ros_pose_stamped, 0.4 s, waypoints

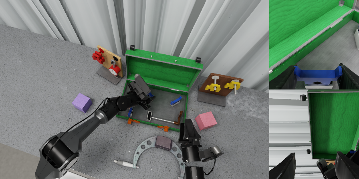R 371 -117 198, 94 33 5, 4 2 -100, 52. L 517 50 66, 63 -52 -58, -64 -77 -1, 55. Camera 156 12 807, 43 13 -89, 29 -96 0
right_pose: {position: {x: 0.3714, y: -0.1169, z: 0.1977}, orientation: {x: -0.560, y: 0.403, z: -0.418, w: 0.591}}
right_gripper: {position: 0.0517}
left_pose: {position: {x: 0.5167, y: 0.0500, z: 0.0664}, orientation: {x: 0.834, y: -0.307, z: 0.432, w: 0.151}}
left_gripper: {position: 0.0551}

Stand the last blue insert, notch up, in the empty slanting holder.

right_pose: {position: {x: 0.3710, y: -0.1172, z: 0.1971}, orientation: {x: -0.560, y: 0.406, z: -0.417, w: 0.590}}
right_gripper: {position: 0.0524}
left_pose: {position: {x: 0.5166, y: 0.0480, z: 0.0470}, orientation: {x: 0.834, y: -0.306, z: 0.432, w: 0.156}}
left_gripper: {position: 0.0398}
